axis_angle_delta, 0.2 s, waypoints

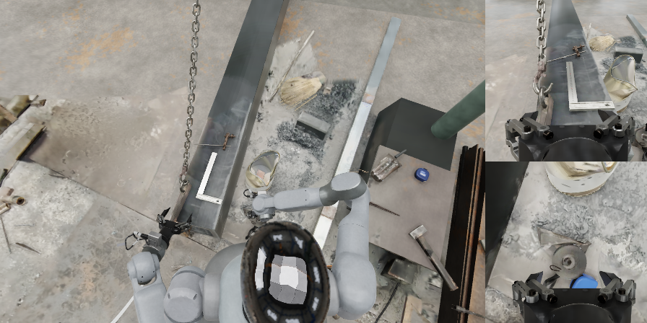R 344 -10 139, 8 1 -100, 10 -99 0, 93. L 303 337 404, 79 -21 -58, -27 -96 -1, 97. Camera 19 57 1546, 41 2 -91, 1 -100 -2

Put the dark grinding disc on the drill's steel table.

right position: -0.3 0.1 -0.4; rotation: -0.03 -0.30 -0.95 1.6; gripper: 9.3
